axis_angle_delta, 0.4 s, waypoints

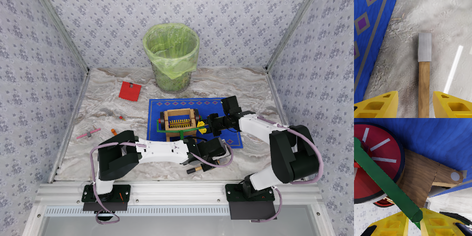R 277 -110 86, 15 73 -66, -90 -18 -40, 10. L 136 -154 57, 18 -46 -87, -94 -33 -2, 32. Camera -112 -2 853, 50 0 -87, 0 -100 -1

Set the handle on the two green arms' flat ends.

right position: 0.2 -0.1 0.1; rotation: -0.84 -0.44 -0.31 0.7; gripper: 0.0
left position: -0.6 -1.3 -0.9; rotation: -0.58 0.30 -0.75 1.7; gripper: 3.2
